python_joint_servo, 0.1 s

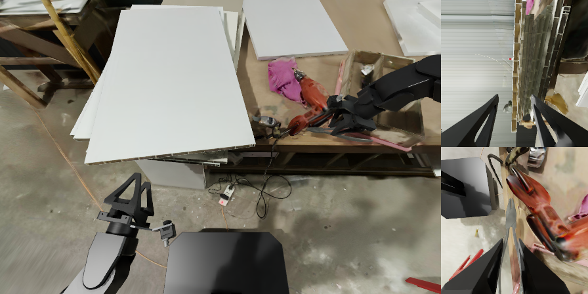R joints -64 54 84 -71 -42 61 30, 544 -326 70, 2 30 -95, 100 -9 0, 27. L joints -39 -30 -17 120 -79 16 -21, 351 207 133, 99 -15 0, 0 0 -100, 56. Torso joints 40. Base. Camera 219 25 524, 50 0 -87, 0 -100 0
right.servo_j([-1.113, 0.944, 1.462, -1.234, -0.734, 1.063, 0.530])
right.gripper.move(0.027)
left.servo_j([-0.678, -0.530, -0.300, 2.095, -1.373, 0.285, -0.370])
left.gripper.move(0.056)
torso.move(0.040)
base.move(0.000, 0.000, 0.000)

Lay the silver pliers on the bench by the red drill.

right.servo_j([-1.087, 0.931, 1.460, -1.218, -0.690, 1.052, 0.490])
right.gripper.move(0.000)
